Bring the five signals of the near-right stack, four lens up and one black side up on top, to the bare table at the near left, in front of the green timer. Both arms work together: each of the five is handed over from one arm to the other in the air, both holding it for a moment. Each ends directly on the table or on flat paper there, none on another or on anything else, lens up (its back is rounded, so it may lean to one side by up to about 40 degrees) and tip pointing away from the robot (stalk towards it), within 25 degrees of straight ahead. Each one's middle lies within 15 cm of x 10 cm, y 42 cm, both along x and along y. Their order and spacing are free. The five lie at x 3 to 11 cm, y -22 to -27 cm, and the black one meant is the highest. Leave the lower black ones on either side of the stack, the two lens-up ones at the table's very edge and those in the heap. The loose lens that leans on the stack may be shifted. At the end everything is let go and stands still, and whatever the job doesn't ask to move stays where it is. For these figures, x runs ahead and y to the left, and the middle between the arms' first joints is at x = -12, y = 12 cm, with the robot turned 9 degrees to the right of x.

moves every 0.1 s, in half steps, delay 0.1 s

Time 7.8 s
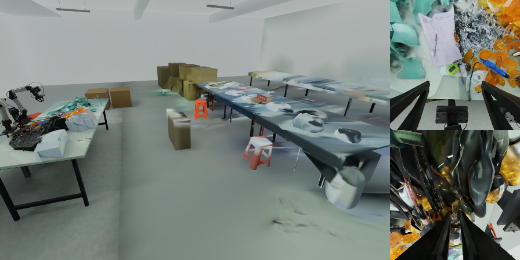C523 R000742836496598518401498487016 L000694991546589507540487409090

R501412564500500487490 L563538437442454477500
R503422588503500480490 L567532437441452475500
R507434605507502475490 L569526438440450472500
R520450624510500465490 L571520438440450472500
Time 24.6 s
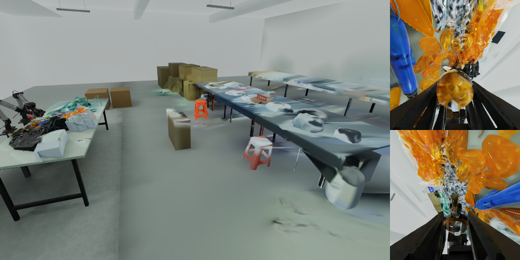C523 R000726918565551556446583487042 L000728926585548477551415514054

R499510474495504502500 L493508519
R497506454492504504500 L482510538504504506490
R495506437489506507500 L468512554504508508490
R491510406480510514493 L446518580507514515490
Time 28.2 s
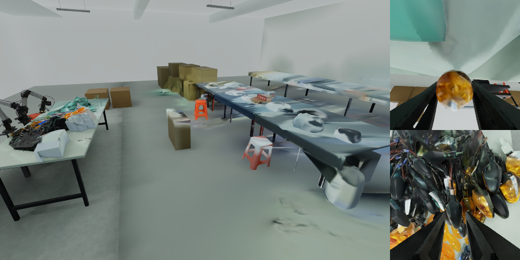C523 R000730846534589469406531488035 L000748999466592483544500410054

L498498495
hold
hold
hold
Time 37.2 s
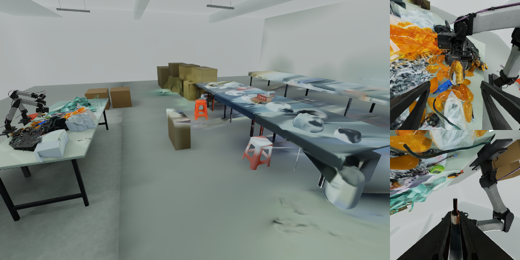C523 R000718942438533571422470446014 L000697953557532424429472435088

L513544462
L513546471498496506500
L518538479499494504500
L518530485
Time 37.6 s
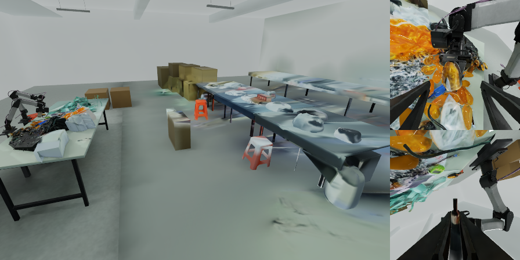C523 R000718942438533571422470446014 L000701946555532423428471437088

L516528485
L514528486
L510528489
L508528494
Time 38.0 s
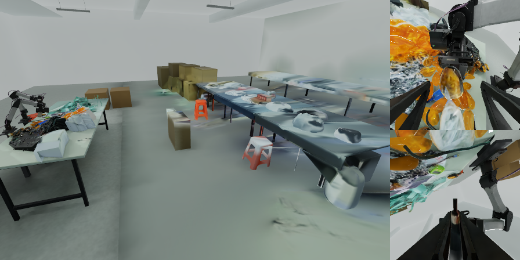C523 R000718942438533571422470446014 L000702943556531424428472436088

L508530494
L508530494500498506500
L510534491500498506500
L508536494499498508500
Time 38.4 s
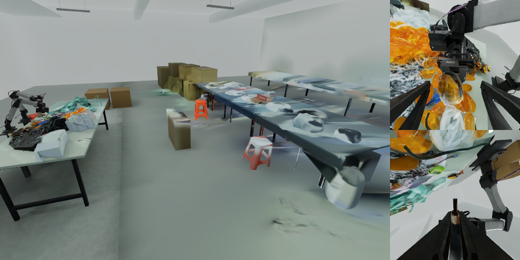C523 R000718942438533571422470446014 L000702941557530424428473436088

L505536498499498508500
L504534501499496508500
L501534503499498508460
L499534502499498508460
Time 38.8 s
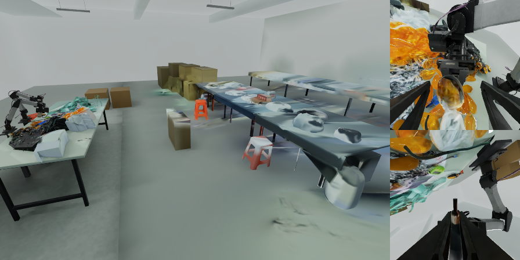C523 R000718942438533571422470446014 L000702940557530424428474436078

L499534502499498508460
R503498503 L494528498497500509460
R503496503 L491522495497502509460
R502494505 L491520497497502509460
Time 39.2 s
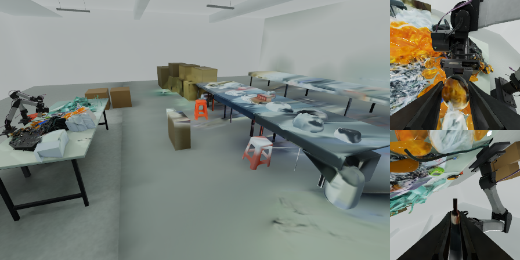C523 R000719942438535570422470446014 L000704941559531425429475434043

R502492505 L492518497497502509460
R502492505 L491518497497502509490
R502492505 L491516497497502509490
R502492505 L491516497499502510490
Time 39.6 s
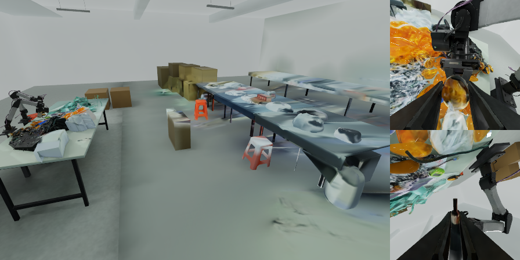C523 R000719942438535570422469446014 L000704941559530425429474434043

R502490505 L491516497499502508490
R502492505 L492514497499502508490
R502490505 L492514497499502508490
R502492505 L492514497497502508490
R502490505 L492512497497502508490
R502490505 L492512497499502508490
R502490505504502501527 L491512497499502508490
R502490505504502501527 L492512497497502508490
R501494503502502501521 L492510497498502506490
R499504497 L499494497
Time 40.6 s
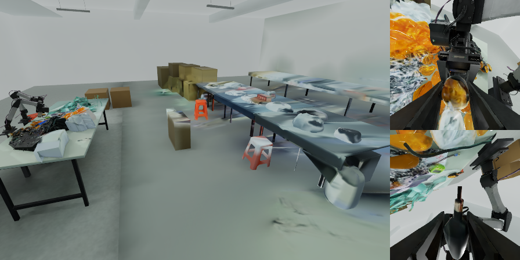C523 R000718943438532572421471446039 L000707941557533425431470434043

R498506495 L499492497
R498506495 L499492497
R503506491 L495490502
R508506484 L488488509
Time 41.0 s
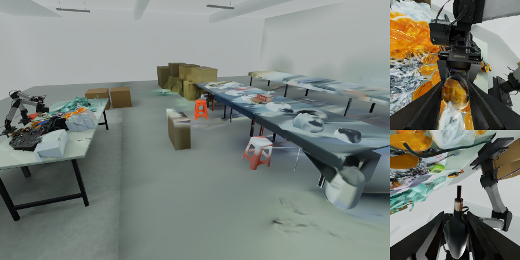C523 R000718943438532572421470446039 L000708941557533425431470434043

R517508466495498496500 L477492522501498503490
R521512448493496495500 L468494531504496506490
R530520415492496482488 L455498543508492513490
R528536387487496472488 L448500556513488517490
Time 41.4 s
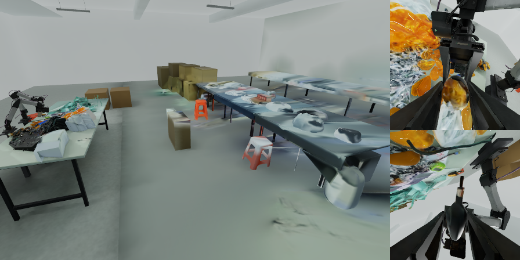C523 R000715940440532573420474446037 L000710943555537425434464434043

R511552357474490459493 L444508563518482526490
R494552337464486445500 L444514567525478532490
R487546323455484442500 L442524568531476539490
R485548316446482443500 L440532572533474546490
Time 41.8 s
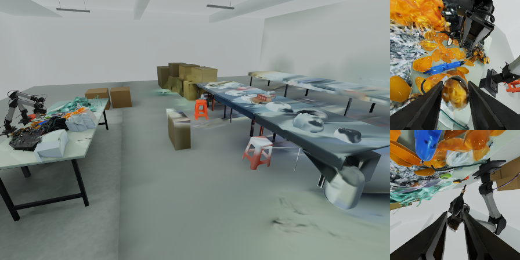C523 R000718922450545574414485451028 L000716951551551431448454428043

R489560311440482449500 L437540575536472549490
R488570307435480456500 L436542577537470551490
R488570302432480463500 L436544579536470553490
R486564300430478469500 L437544582536470553490
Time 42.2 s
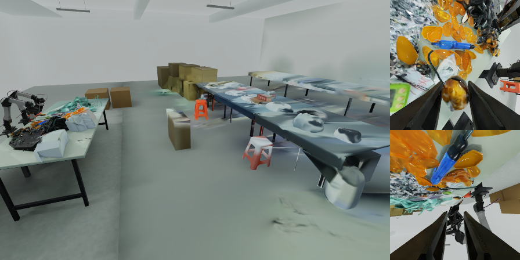C523 R000721897465569563412498453028 L000725959540572443472450418043

R484560299432476478500 L438546584537468556490
R481556298431474484500 L438550586537468558490
R477558303434474489500 L440548585536468560490
R473556308436472490500 L442546585536466560490
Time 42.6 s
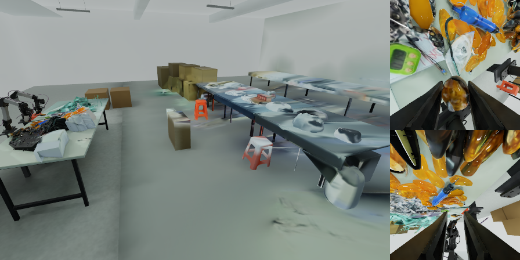C523 R000726872476586544411499454028 L000734967521587456497456410043

R476556322440472485500 L446542580538466560490
R481556332440472479500 L451538578541466559490
R485554357446472479500 L458532576539466558490
R489550375447474481500 L461528573539468556490
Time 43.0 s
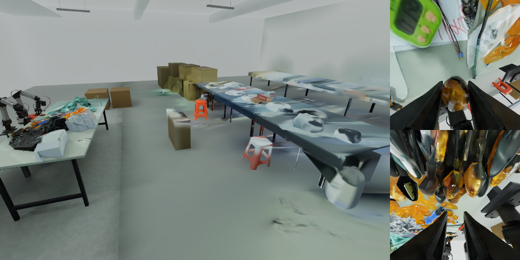C523 R000733850485596525413499451028 L000743975496595468522469407043

R493540400456478486500 L468522567537472551490
R493534419462482493500 L472516560535474544490
R491522437468484499500 L480506550530480534490
R486516450473488503500 L486500544525484524490
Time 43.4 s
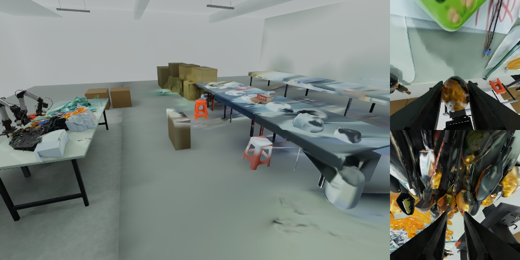C523 R000738840495599513416503446028 L000749980474593475539487409043

R481512459476490506500 L494492536522490514490
R475512462478492509500 L497490531518494509490
R473512463480492510500 L501488528515496505490
R472512465479492512500 L501488526514498503490
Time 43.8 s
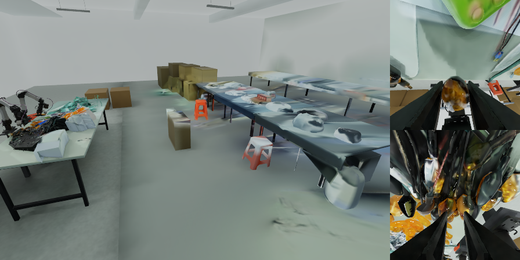C523 R000738838497599511417503445028 L000750982469592478544493411043

R475508468481494510500 L502488524514500503490
R484504473483496507500 L502488524514500503490
R488502479487496506500 L501490520510500501490
R492500487490498505500 L500492513508500501490
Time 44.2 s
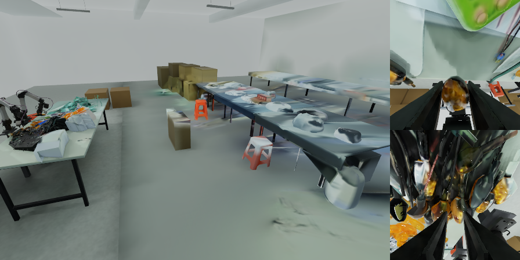C523 R000739836494600505418498442028 L000749984468593481544497410043

R496500492495500502500 L497496508
R497500497 L499498504
hold
hold
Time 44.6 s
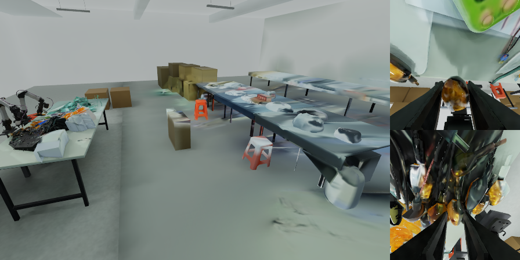C523 R000739834493600501419495442028 L000749985467593484544500410043

hold
hold
hold
hold
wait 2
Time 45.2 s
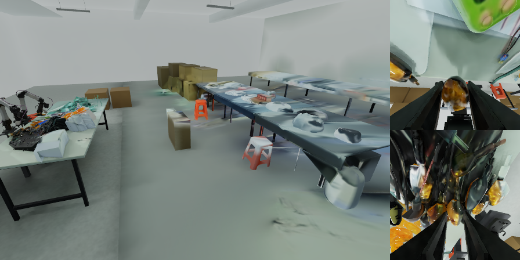C523 R000739834493600501419495442028 L000748985467593484544500410043

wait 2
R501508496 L503506499
R506516489 L504512499
R510532478 L506526502
R516544472 L508536503
R516544478 L504536501
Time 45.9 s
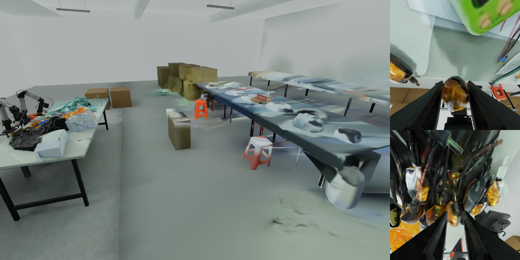C523 R000741832492600502418495444028 L000749986469594485544500410043

R515546486 L503542499
R513542492 L503544499
R513538494 L503540499
R513536494 L501538498
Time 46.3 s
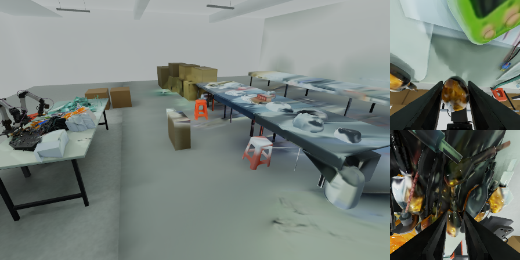C523 R000746830492600502418495443028 L000753986469594485544500410043

R513532494 L501536498
R510532495 L499536497
R510534497 L499536497
R510528497 L497530497
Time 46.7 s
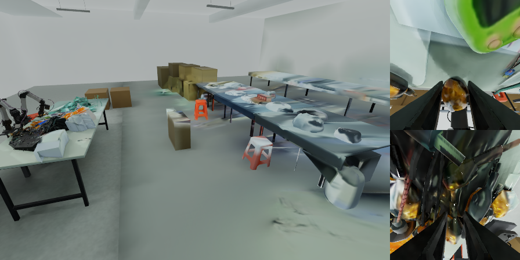C523 R000749830492600502418495443028 L000756987469594485544500410043

R510528497 L497528497
R509528499 L497530497
R507526498 L495528496496498505490
R507522498 L493524495496498505490
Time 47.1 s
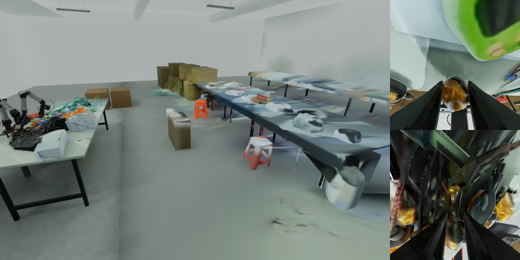C523 R000752830493600502418495443028 L000758987470594485544500410043

R506518500 L494520494496500505490
R504516499 L494518494
R504516499 L492516493496500505490
R504512499 L491516495496498505490
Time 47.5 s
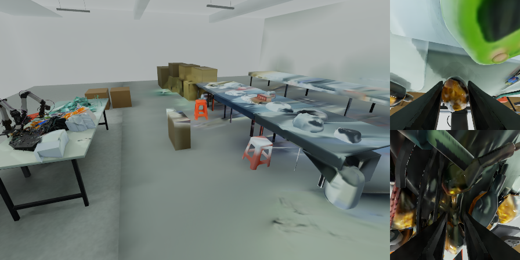C523 R000753829493600502418495443028 L000759987469594485544500410043

R503506499 L493512495
L495508496
L499504497
hold
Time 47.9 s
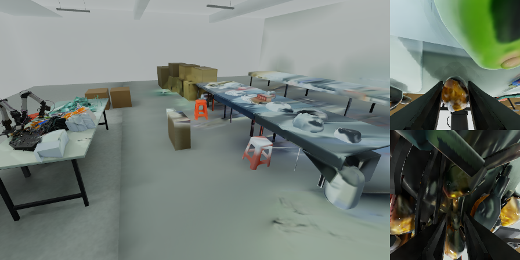C523 R000754829493600502418495442028 L000761987467593484544500410043

hold
hold
R500500500500502500473 L500500500500500500514
R500500500500502500473 L500500500500500500511
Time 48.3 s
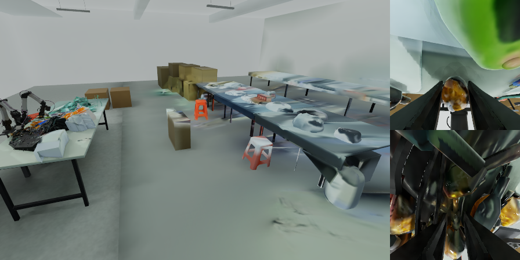C523 R000754829493600502419495442021 L000761987467593484544500410043

R499500502499502502487 L500500500500500500510
R499500502499502502487
R499500502499502502487
hold
